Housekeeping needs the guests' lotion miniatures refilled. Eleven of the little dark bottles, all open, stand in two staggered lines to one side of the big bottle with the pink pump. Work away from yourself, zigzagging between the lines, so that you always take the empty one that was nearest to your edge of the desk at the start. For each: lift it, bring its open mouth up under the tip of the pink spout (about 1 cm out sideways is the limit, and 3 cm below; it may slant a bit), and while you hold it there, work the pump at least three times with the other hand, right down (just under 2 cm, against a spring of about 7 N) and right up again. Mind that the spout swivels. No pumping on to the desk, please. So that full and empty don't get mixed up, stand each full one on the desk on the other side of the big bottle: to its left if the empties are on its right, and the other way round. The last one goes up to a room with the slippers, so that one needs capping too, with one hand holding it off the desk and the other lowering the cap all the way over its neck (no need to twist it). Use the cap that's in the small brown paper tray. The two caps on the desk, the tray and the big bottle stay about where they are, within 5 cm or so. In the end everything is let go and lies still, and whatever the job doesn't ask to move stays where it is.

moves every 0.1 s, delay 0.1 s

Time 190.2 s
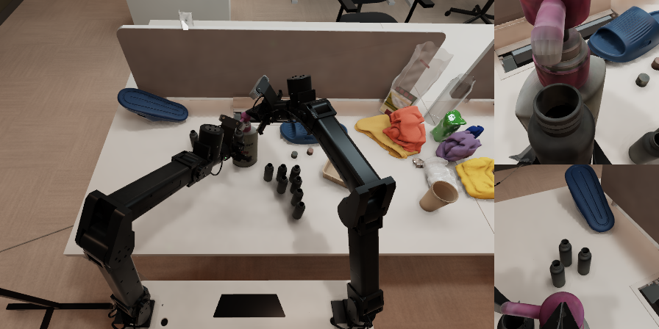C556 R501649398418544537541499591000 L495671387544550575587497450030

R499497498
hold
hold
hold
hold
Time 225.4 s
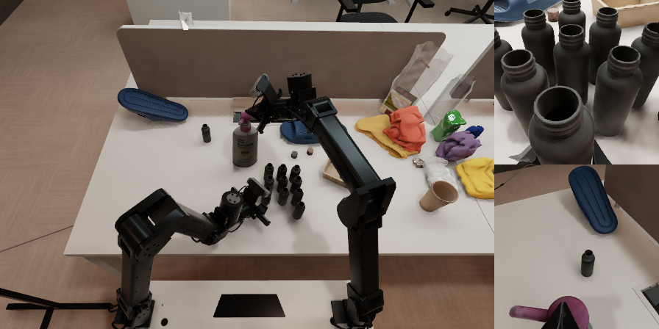C556 R500648397417543536540500592000 L520704355569536563567498426030

L507508500502502499490
L503502499
L501503497500501501525
L500502497500501501525
L500502497500501501521
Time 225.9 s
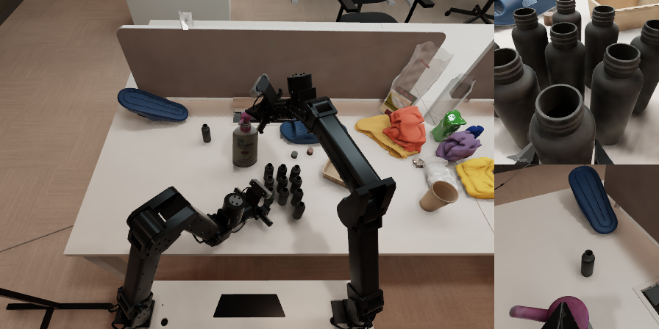C556 R500648397417543536540500592000 L522706356570533563567499426041

L500501497500501501505
L493494492
L485487487
L476480491500500499500
L470479497500499500500
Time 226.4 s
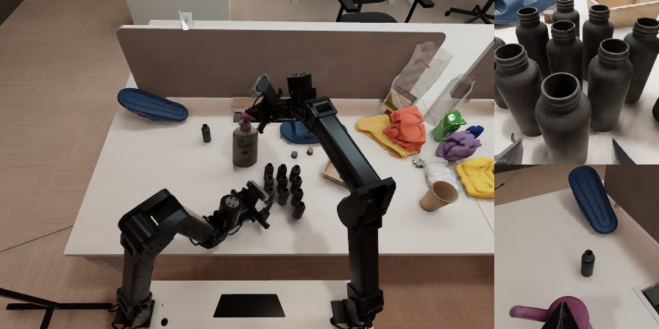C556 R500648397417543536540500592000 L519703352571534562566499425053

L470483500
L470489508500498501500
L470494514500498501500
L469494517500497501500
L470494520500497500500
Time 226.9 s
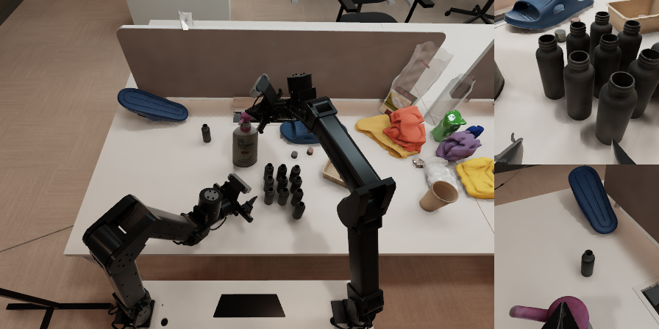C556 R500648397417543536540500592000 L504697356568534566570499428053

L471495522499497500500
L473496522499498500500
L474494524500497500500
L474494525501497501500
L474494525500497501500
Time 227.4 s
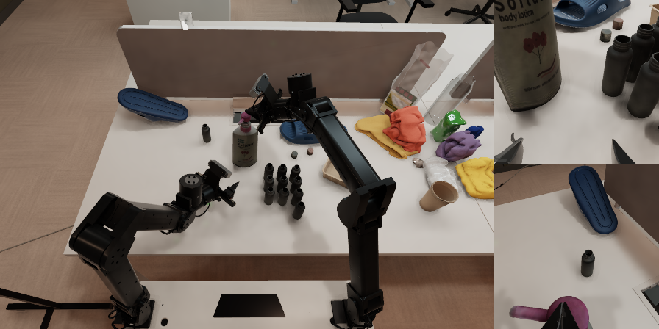C556 R500648397417543536540500592000 L489694368562534570575499434053

L475496526500497500500
L476498526499497500500
L477498527499497500500
L478497527500497501500
L477497528500497501500
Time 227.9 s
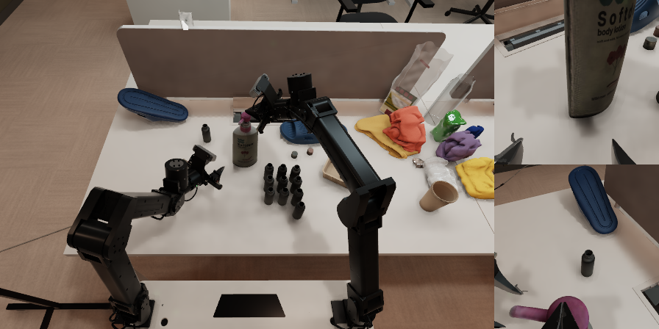C556 R500648397417543536540500592000 L476692381557534575580499440053

L477498528499497500500
L479498528499498500500
L479498529499497500500
L479497529500497500500
L480497530500497500500
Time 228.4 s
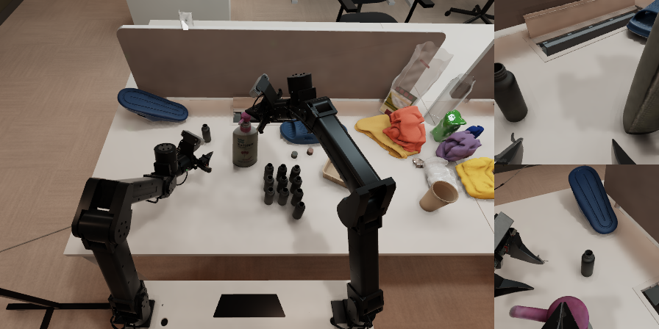C556 R500648397417543536540500592000 L465691396552535578584499445053

L483497529499498501500
L487498524499498501500
L490499519
L495500510
L497499509500500500500
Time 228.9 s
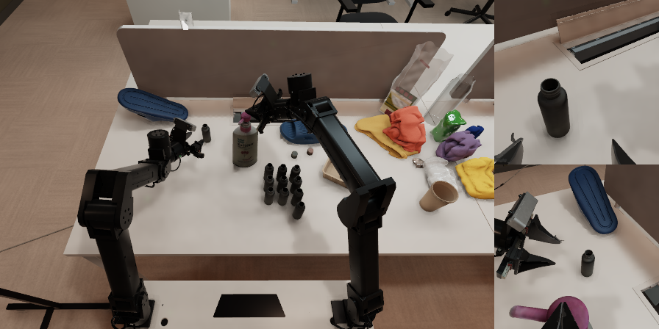C556 R500648397417543536540500592000 L457690408547536581586499450053

L498498510
L499499511
L499499509500499500500
L498499508
L498498508
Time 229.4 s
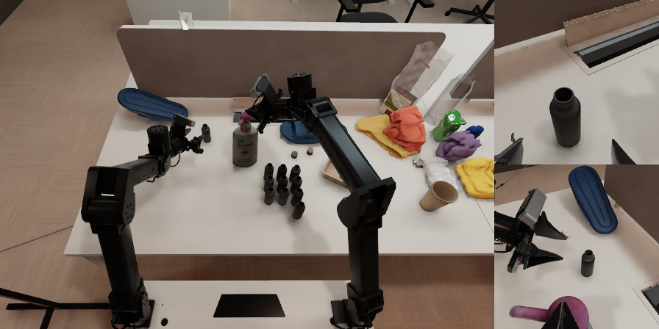C556 R500648397417543536540500592000 L456690412547535581587499450053

L498499508
L497499508
L498499505
L499499502
hold
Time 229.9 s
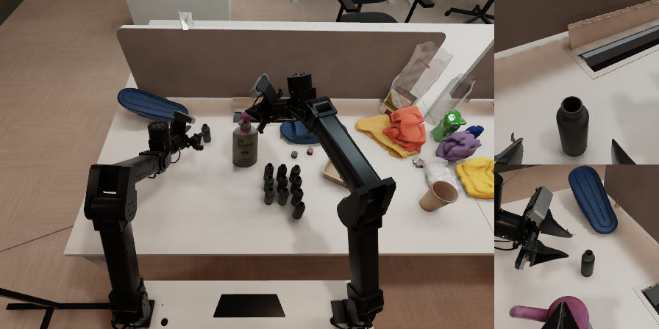C556 R500648397417543536540500592000 L456690415546536581587499451053

hold
hold
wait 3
L503505504504500497500
L507511507507500495500
L512520513509500494500
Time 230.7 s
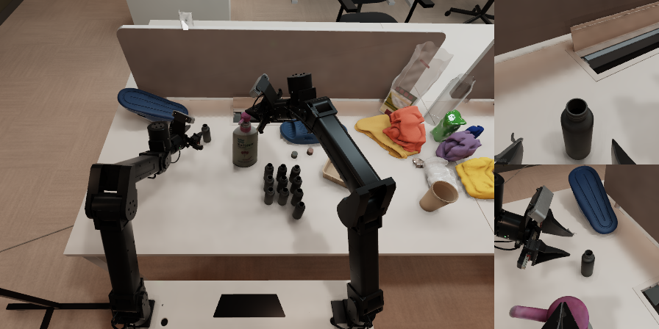C556 R500648397417543536540500592000 L456691417546533582587500451053

L516524517509500494500
L515520516508500495500
L512516517506500497500
L511516520505500498500
L508511513503499499460
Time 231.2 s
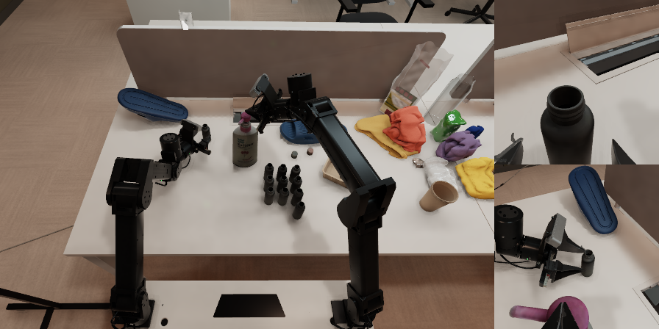C556 R500648397417543536540500592000 L461704424549522585587499450053

L504504504501499499460
L501495501502499499460
L500494501502499499470
L500496501501499500471
L500497500501500500471
